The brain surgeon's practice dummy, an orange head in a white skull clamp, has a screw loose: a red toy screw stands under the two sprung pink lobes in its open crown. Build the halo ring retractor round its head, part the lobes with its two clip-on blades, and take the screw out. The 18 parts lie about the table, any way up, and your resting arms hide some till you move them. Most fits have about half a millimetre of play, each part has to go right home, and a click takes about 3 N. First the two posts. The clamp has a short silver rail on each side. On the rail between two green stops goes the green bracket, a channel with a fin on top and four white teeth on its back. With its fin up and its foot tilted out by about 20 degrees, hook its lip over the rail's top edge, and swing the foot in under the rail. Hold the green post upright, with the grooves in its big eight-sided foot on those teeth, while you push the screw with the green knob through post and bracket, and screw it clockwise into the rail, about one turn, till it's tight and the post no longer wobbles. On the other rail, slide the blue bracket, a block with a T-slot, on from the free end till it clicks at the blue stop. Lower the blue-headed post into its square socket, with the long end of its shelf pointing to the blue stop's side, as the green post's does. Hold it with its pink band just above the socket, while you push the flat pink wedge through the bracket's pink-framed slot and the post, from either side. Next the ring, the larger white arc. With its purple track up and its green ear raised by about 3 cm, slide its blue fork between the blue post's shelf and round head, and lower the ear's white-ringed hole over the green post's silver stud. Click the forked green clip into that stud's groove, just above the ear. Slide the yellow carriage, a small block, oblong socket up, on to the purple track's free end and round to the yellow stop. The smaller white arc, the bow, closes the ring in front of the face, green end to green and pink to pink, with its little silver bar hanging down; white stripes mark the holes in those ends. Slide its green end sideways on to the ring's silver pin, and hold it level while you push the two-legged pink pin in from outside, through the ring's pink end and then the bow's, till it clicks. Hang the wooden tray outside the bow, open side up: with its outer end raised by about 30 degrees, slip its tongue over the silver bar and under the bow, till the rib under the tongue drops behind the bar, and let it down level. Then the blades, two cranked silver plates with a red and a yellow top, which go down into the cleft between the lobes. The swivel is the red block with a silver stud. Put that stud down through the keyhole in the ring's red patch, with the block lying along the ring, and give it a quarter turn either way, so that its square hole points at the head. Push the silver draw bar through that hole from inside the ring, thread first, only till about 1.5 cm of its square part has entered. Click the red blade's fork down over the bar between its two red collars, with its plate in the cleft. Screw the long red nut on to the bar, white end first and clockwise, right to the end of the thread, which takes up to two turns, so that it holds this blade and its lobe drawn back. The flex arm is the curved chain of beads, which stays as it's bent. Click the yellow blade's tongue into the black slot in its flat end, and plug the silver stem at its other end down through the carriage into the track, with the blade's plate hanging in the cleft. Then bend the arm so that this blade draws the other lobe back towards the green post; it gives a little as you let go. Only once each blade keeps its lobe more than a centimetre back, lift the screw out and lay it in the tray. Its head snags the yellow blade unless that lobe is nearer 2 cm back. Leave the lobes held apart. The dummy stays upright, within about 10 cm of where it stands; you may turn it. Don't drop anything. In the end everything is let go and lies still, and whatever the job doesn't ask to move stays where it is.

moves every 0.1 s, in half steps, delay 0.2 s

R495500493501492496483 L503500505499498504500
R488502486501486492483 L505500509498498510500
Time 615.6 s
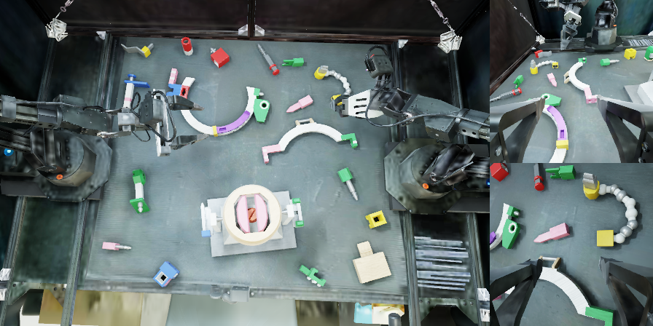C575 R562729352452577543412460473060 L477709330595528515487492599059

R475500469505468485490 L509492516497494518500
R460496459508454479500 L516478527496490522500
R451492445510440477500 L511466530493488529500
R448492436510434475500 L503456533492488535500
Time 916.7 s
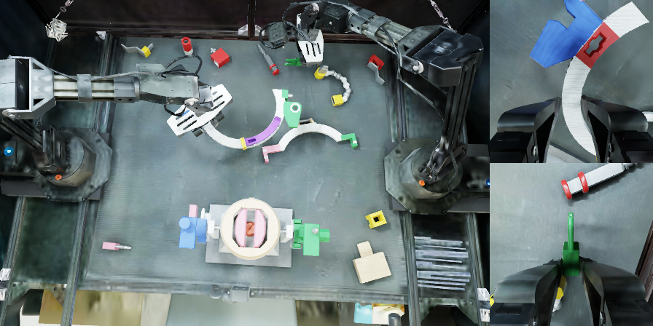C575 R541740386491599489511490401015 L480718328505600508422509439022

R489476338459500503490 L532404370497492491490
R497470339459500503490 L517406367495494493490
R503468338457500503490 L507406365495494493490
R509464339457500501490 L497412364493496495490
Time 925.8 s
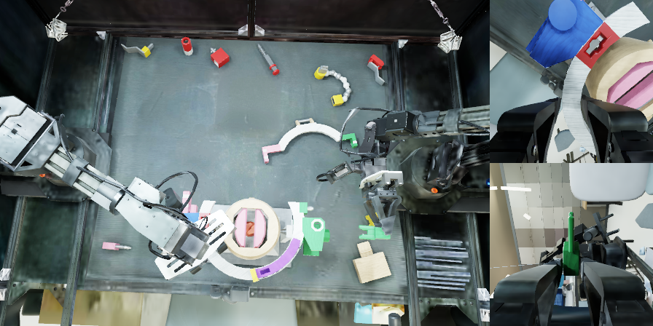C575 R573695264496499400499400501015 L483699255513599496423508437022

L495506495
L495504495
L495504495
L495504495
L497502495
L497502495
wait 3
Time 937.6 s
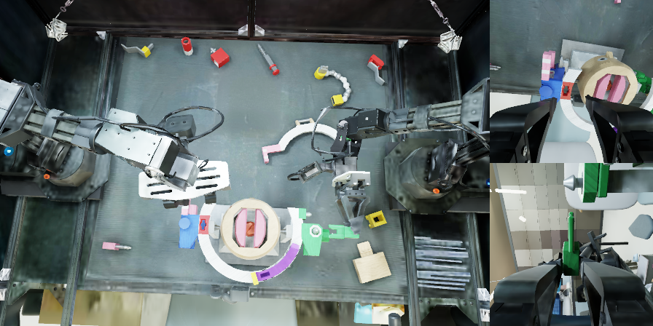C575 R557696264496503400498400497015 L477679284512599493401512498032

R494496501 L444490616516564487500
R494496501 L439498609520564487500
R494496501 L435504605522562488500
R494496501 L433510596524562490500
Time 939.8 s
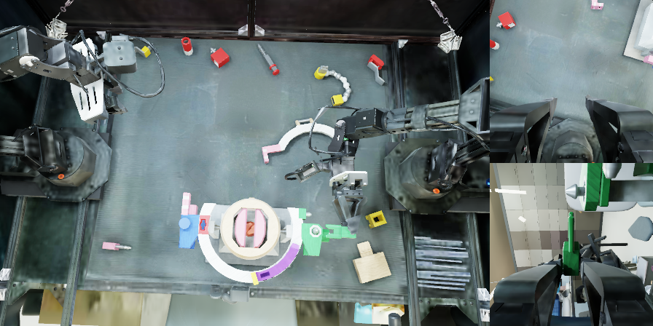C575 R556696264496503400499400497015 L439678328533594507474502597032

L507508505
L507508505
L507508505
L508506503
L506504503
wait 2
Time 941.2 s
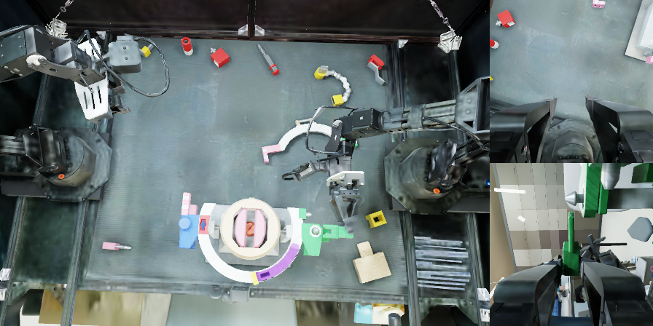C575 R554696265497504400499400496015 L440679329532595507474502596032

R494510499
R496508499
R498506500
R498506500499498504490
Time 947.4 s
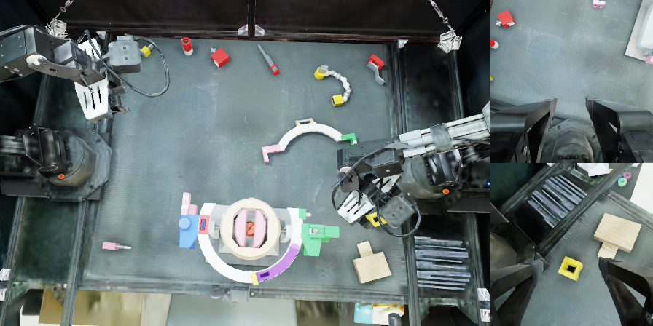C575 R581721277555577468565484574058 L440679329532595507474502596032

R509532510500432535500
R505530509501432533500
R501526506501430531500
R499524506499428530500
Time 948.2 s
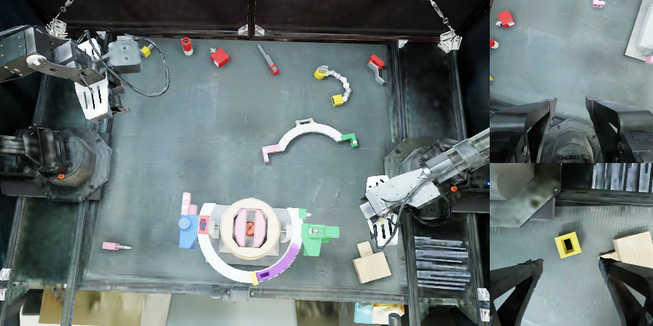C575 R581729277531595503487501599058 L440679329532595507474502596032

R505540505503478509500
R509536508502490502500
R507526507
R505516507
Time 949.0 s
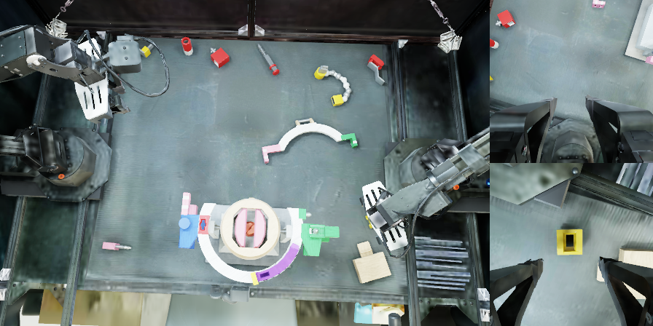C575 R582735277523597507469500595058 L440679329532595507474502596032

R503508507
R503506505
R503506505
R503506505
R503506505
R501506504
R501506504
R502504502
R502504502
R502504502
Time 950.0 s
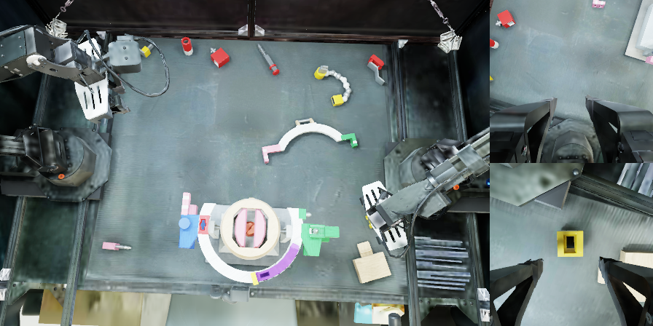C575 R582736277524597508469500595058 L440679329532595507474502596032

R501502504
R502502502
R502502502
R502502502
R502502502
R502502502
R502502502
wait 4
R502506500
R504512501
R504516501
R504516499
R502516500
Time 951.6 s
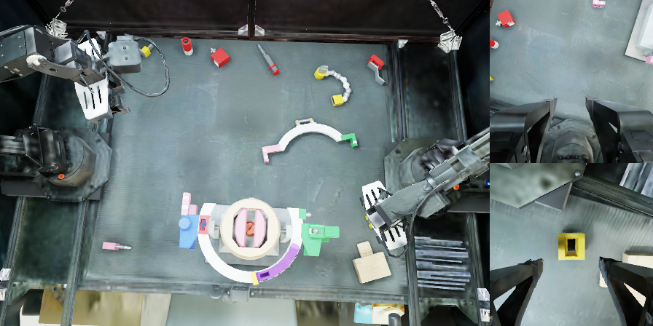C575 R582738278524597508469500595058 L440679329532595507474502596032

R504516499
R504516499
R504516499
R504518499
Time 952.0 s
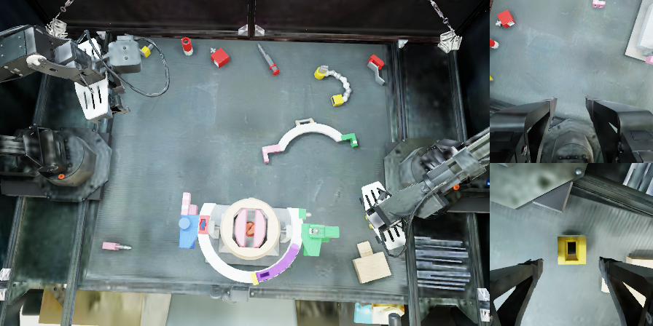C575 R583740278524597508469499595058 L440679329532595507474502596032

R502514500
R502512498
R504514499
R504516499
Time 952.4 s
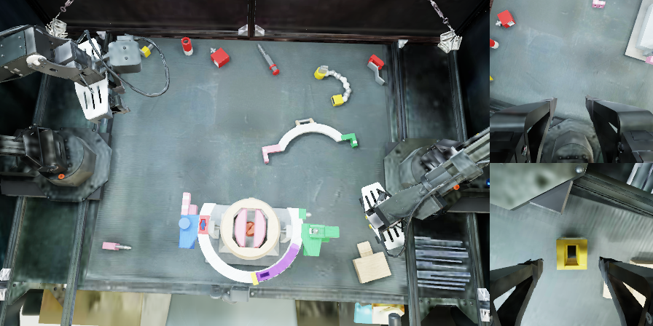C575 R584743278524597509469499595058 L440679329532595507474502596032

R504514501
R504514501
R504516501
R504516499
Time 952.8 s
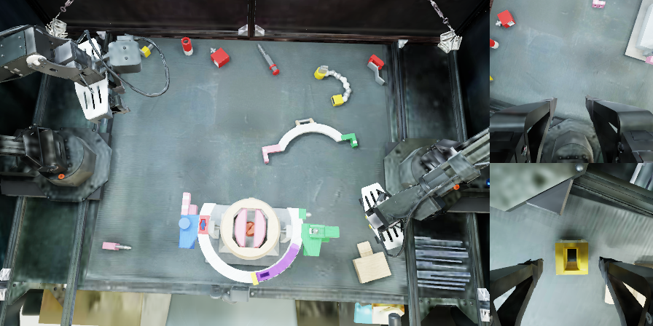C575 R584745279524597509469499595058 L440679329532595507474502596032

R504514499
R504508499
R502504498
hold
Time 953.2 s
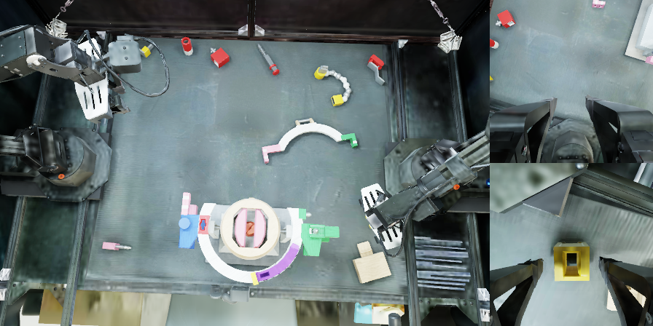C575 R585748279524597509469499595058 L440679329532595507474502596032

hold
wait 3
R500500500500500500460
R500500500500500500460
R500500500500500500460
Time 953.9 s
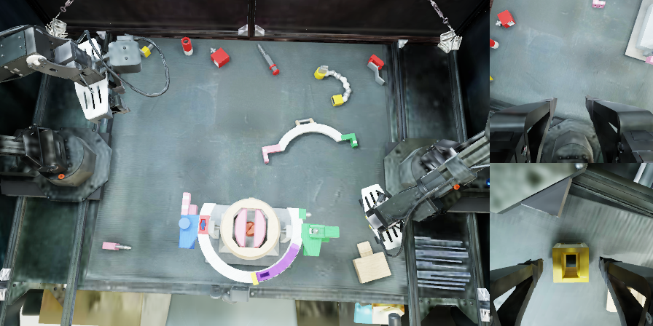C575 R585748279524597508469499595052 L440679329532595507474502596032

R500500500500500500468
R500500500500500500467
R500500500500500500467
hold
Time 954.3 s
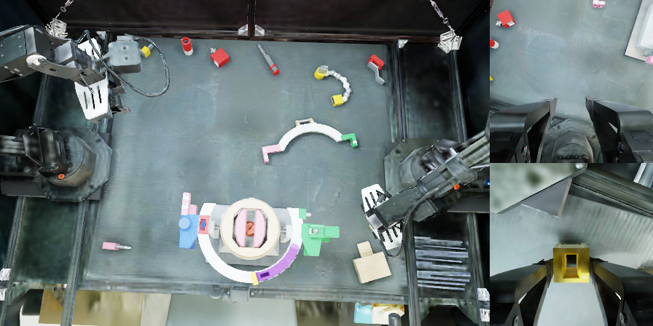C575 R585748279524597508469499595034 L440679329532595507474502596032

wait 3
R500494500
R500490500
R490458498
R479426492
R453400478495524505490
R437388467494544509490
R426382461490564509490
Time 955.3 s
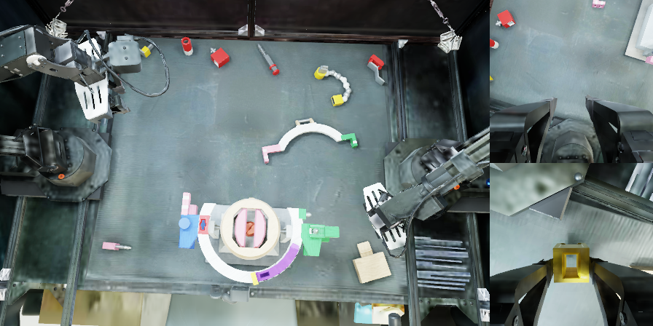C575 R584739277526596508471499596034 L440679329532595507474502596032

R422378460488572508490
R425370465487576506490
R428362471487576506490
R437352479485576504490
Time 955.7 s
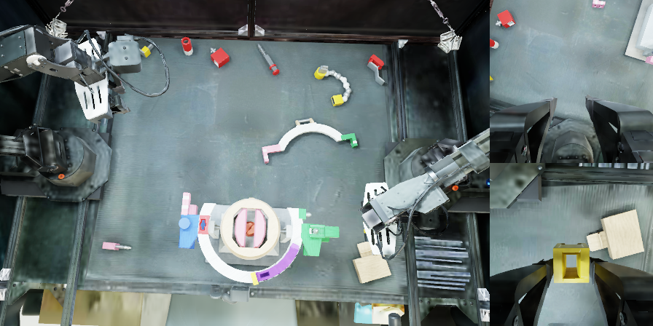C575 R572720271523597495512502599034 L440679329532595507474502596032

R443344486483576503490
R454336494481574503490
R463332502481572503490
R468350507484566501490
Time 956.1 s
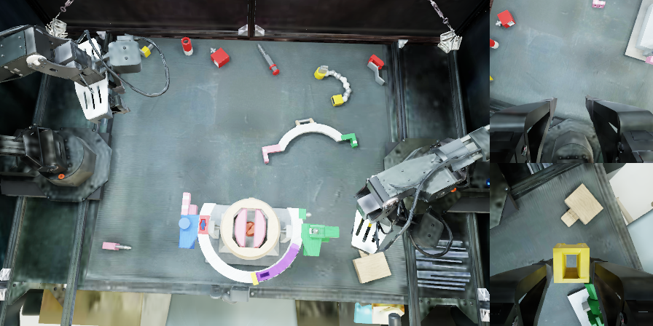C575 R564697268518596480555507583034 L440679329532595507474502596032

R470370509486562500490
R450422506492562499490
R427464500499562496490
R395514494505566495490
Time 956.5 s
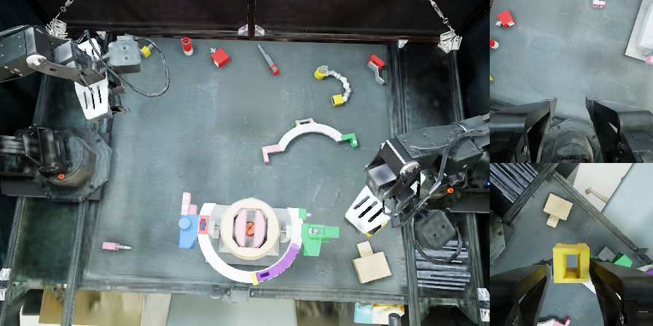C575 R559678269511595470581509559034 L440679329532595507474502596032

R373542493511570494490
R373556495511568496490
R383556494511562498490
R411538497506544501490
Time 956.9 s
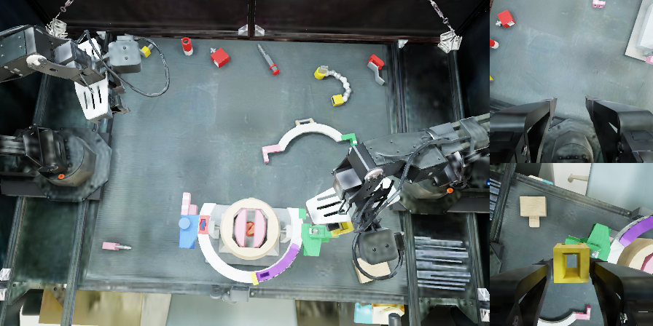C575 R541685268506596473599499517034 L440679329532595507474502596032

R434524497504530503490
R460502497501516506490
R476492500499508506490
R486480500497504508490
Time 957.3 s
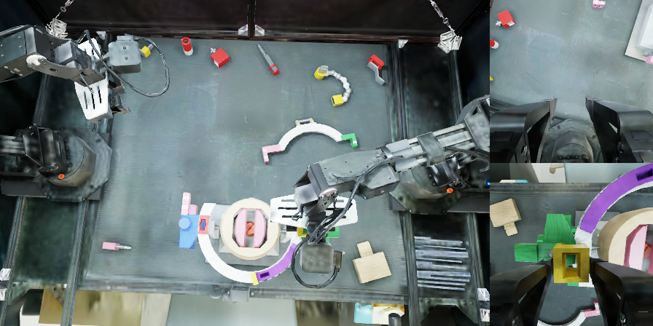C575 R531693267503597478600496497034 L440679329532595507474502596032

R490478498497504508490
R490478498497504508490
R490478498497502508490
R490478498497502508490
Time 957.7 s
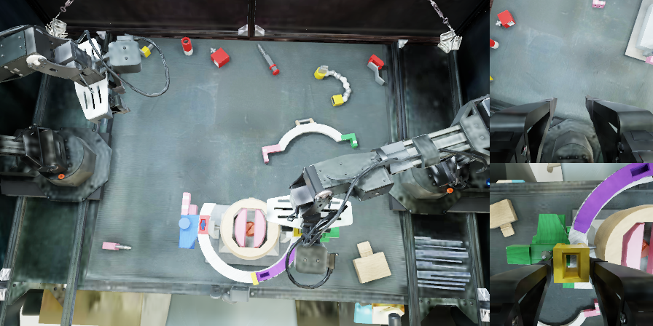C575 R530694267503598478600496495034 L440679329532595507474502596032

R490478498497502508490
R492478499497502508490
R490478498497502508490
R490478498497502508490
R492478499497502508490
R492478499497502508490
R492478499497502508490
R492478499497502508490
R492478499497502508490
R492478499497502508490
R492478499497502508490
R492478499497502508490
R492478499497502506490
R494478501497502506490
R494480501497502506490
R494482501497502506490
R494482501497502506490
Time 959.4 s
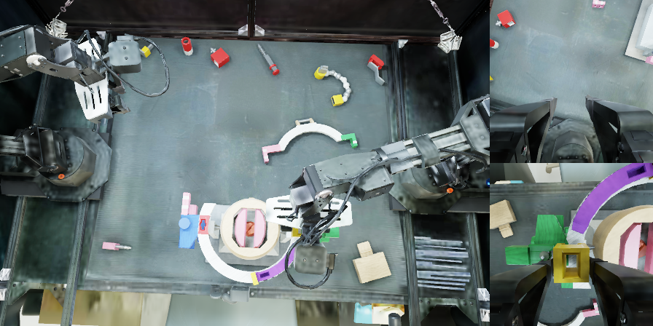C575 R529693267502597478600497495034 L440679329532595507474502596032

R494482501497502506490
R492484497497506506490
R493488493497512506490
R494492489497514506490
R496496487497512506490
R499498492499508504490
R499500494499506504490
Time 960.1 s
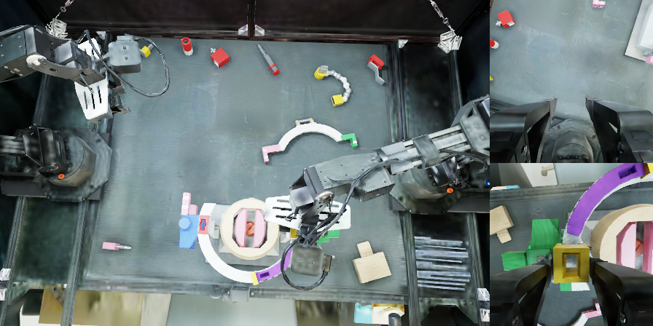C575 R528694266499597477599498488034 L440679329532595507474502596032

R499496496499504504490
R500496498
R500500500500500500490
hold
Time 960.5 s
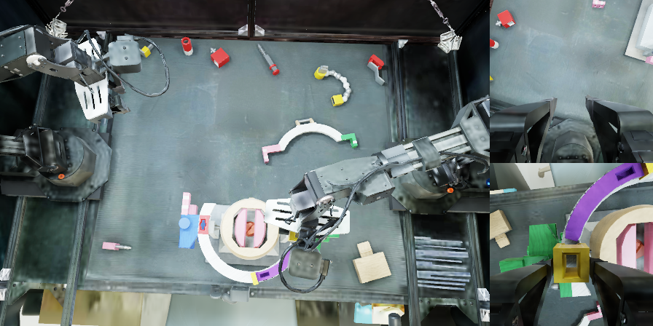C575 R528695265498597477599498486034 L440679329532595507474502596032

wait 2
R501500496500504500490
R501498494500508502490
R502498490500510502490
R500496488499510504490
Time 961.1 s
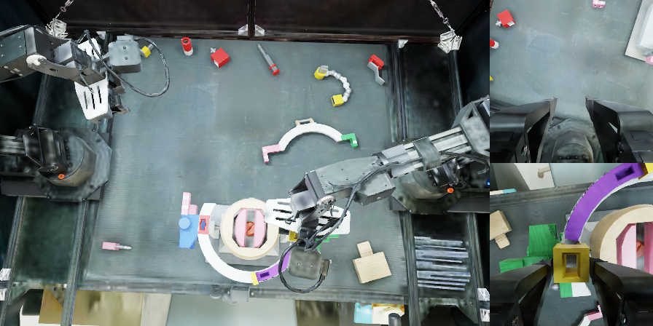C575 R528695265498597477599498484034 L440679329532595507474502596032

R502496488498510502490
R502494486498512502490
R501494484500514502490
R499494480500516502490
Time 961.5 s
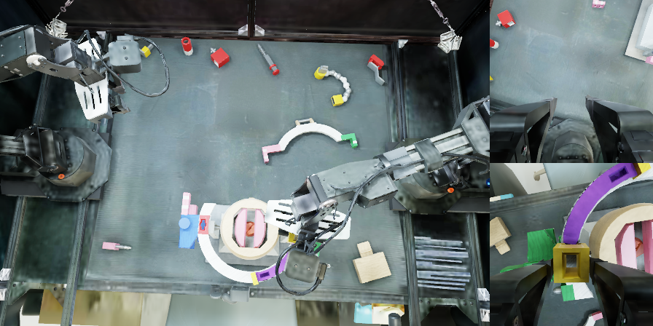C575 R528695264496597478598499478034 L440679329532595507474502596032

R499494484499510504490
R497490481497512504490
R497488479497514504490
R497486481497510504490
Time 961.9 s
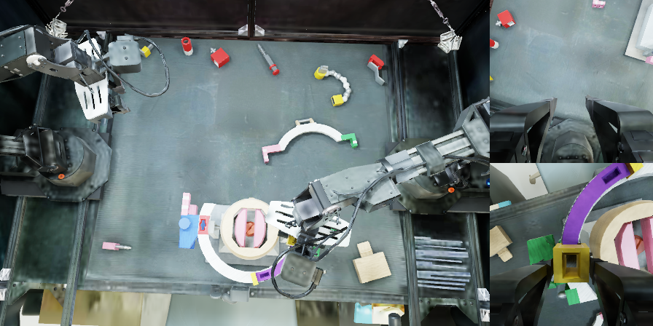C575 R528695262494598479595499468034 L440679329532595507474502596032

R496484477499512504490
R494484477499516504490
R491484482499512504490
R487488482497512506490
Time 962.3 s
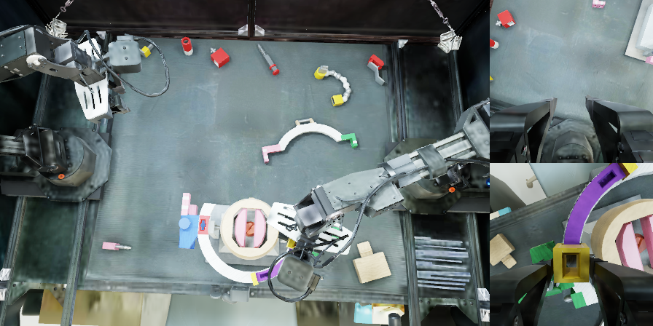C575 R528694260493598480592499461034 L440679329532595507474502596032

R485490481497516506490
R487492484499512506490
R487492484499512504490
R485492483499516504490
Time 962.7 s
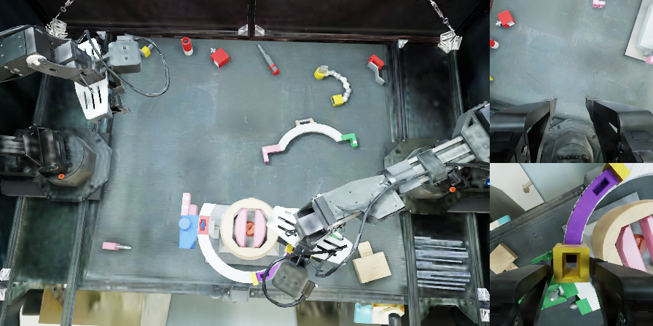C575 R527695257491598481588499453034 L440679329532595507474502596032

R488490486499514504490
R500500500500500500490
R500500500500500500490
hold
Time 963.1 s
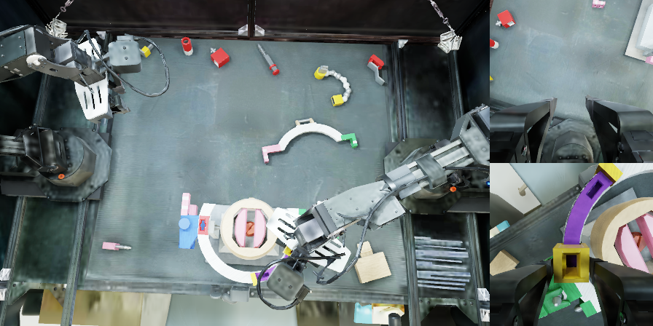C575 R527695257490598483585500447034 L440679329532595507474502596032

hold
hold
R496500497498494502490
R495500495493486503490
R493498491493492505490
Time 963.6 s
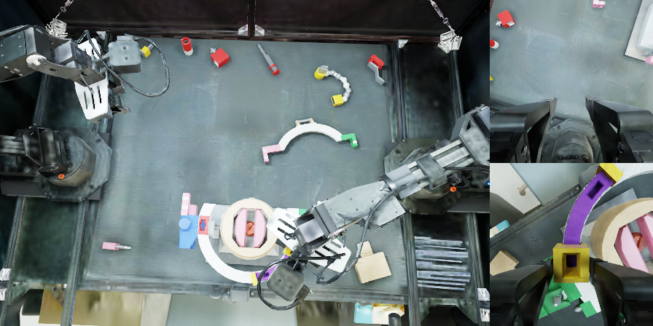C575 R527695257490598483585500447034 L440679329532595507474502596032

R490498488495504503490
R493496491498506502490
R492498486500510502490
R489498484500514502490
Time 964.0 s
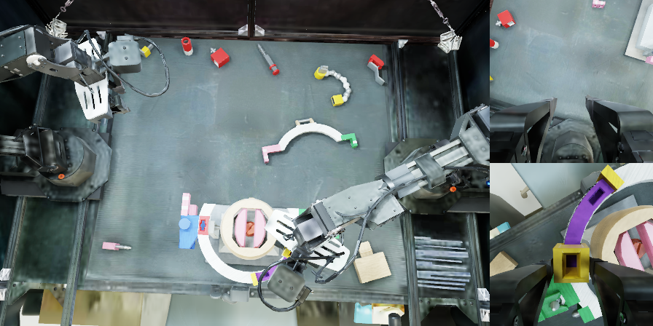C575 R526695255489597481586499449034 L440679329532595507474502596032

R489498484499512504490
R487498484499512504490
R487498482500514502490
R487496484500512502490
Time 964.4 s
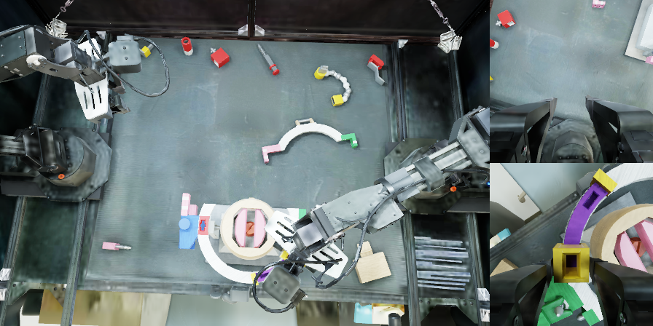C575 R525695254487598482582500442034 L440679329532595507474502596032

R487498484500514502490
R487498484499516504490
R488498486499514504490
R487498484499512504490
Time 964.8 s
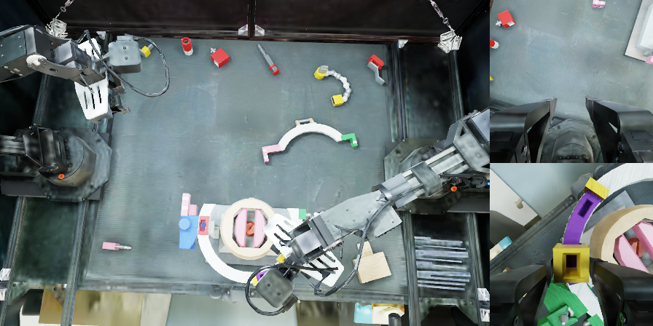C575 R523695252486598483576500435034 L440679329532595507474502596032

R485498483500516502490
R484498485500514502490
R500500500500500500490
R500500500500500500490
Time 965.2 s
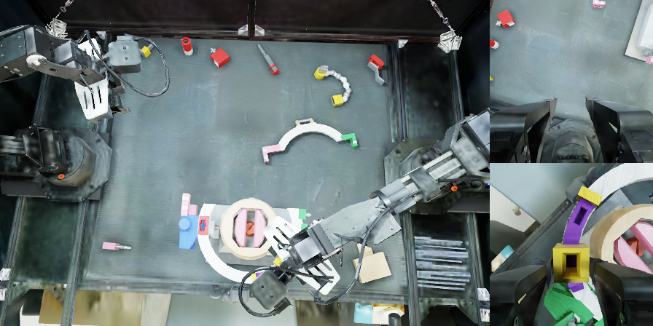C575 R522695250483597485569501427034 L440679329532595507474502596032

hold
hold
hold
R498498502
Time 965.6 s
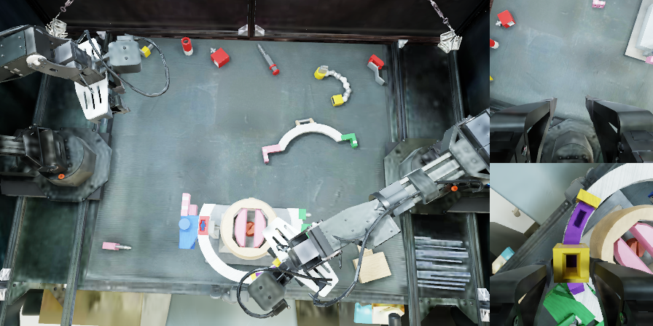C575 R522695250483597485568501427034 L440679329532595507474502596032

R498496500
R498494500
R496490499
R496488499
R496488499
R496488499
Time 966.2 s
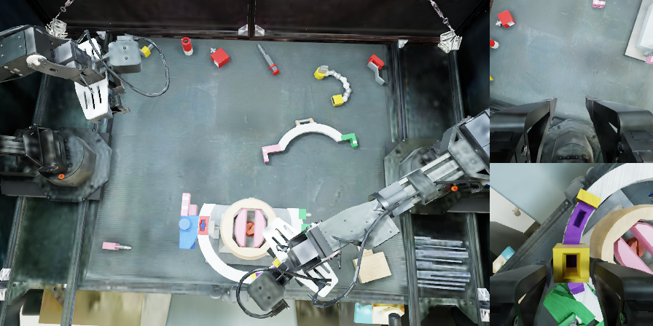C575 R522695250484598486568500427034 L440679329532595507474502596032

R494488499
R494488499
R494488499
R494488499
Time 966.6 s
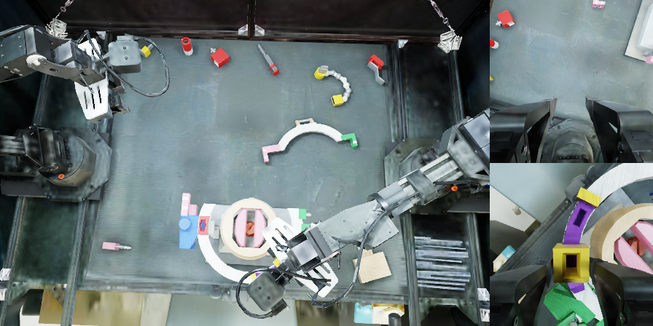C575 R522695250485598486568500427034 L440679329532595507474502596032

R494488499
R494488499
R496490497
R494488499
R496488499
R496488499
R494488499
R494488499
R496488497
R496490499
R494490499
R496490497
R496490499
R496490499
R496490497
R496490497
R494490499
R496490497
R496490497
R496490499
R492490497497504504490
R489490492497506504490
R484488489497510504490
R480490486499512506490
R484490487499510508490
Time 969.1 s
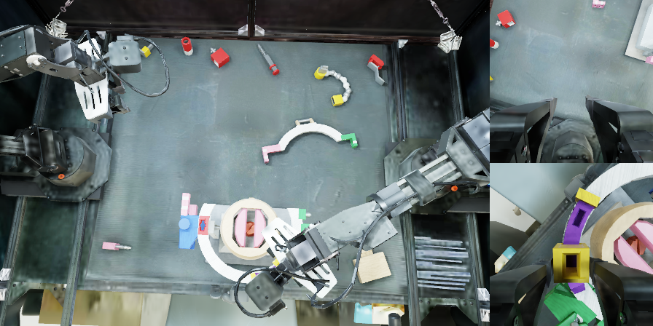C575 R521695249485598487565500424034 L440679329532595507474502596032

R484490487499512508490
R482490489499514506490
R486492489499512504490
R487490492499514504490
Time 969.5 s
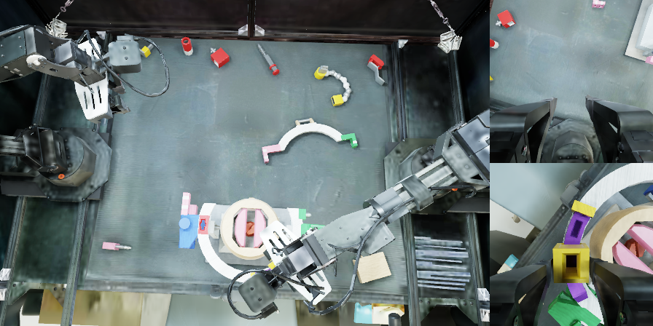C575 R519695247482598488559501419034 L440679329532595507474502596032

R485490493499516504490
R487490492499512504490
R487490492499512504490
R485490493501516504490
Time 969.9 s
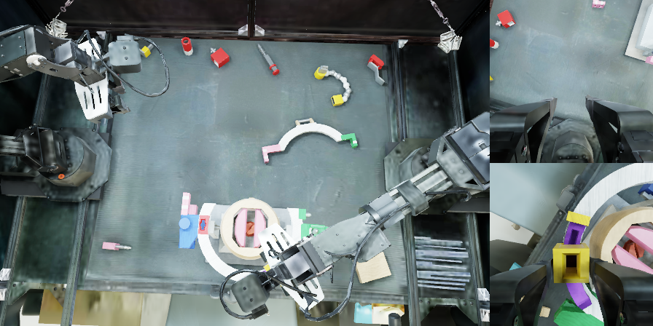C575 R517695246481598489552501414034 L440679329532595507474502596032

R489490494501512504490
R487490494501512504490
R485490493499514504490
R485490493499516504490
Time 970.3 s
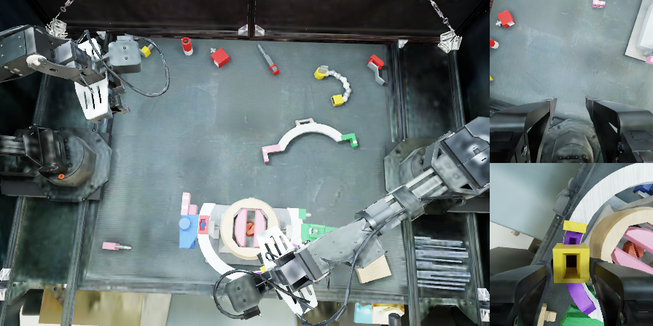C575 R515695245479598492544501410034 L440679329532595507474502596032

R485490495499516504490
R487490496499514504490
R487490496501512504490
R486488498501510504490
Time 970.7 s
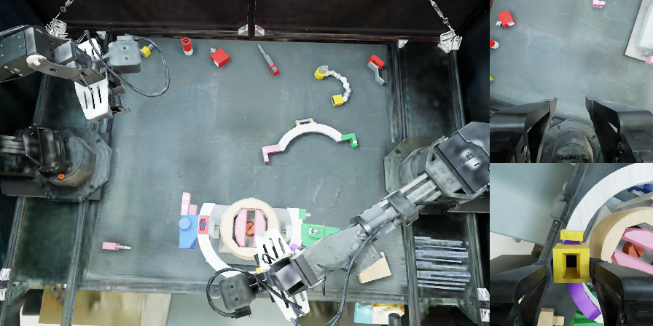C575 R512695244478597494534501406034 L440679329532595507474502596032

R488488498501506504490
R486488498499506504490
R484488497499504506490
R500500500500500500490
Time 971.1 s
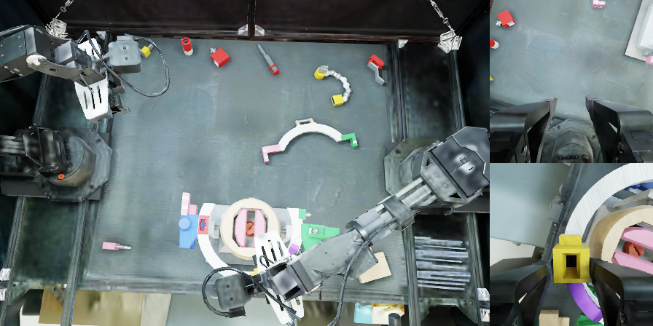C575 R512695243479598496529502404034 L440679329532595507474502596032

R500500500
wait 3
R496496499
R492496499
R492496499
R492494499
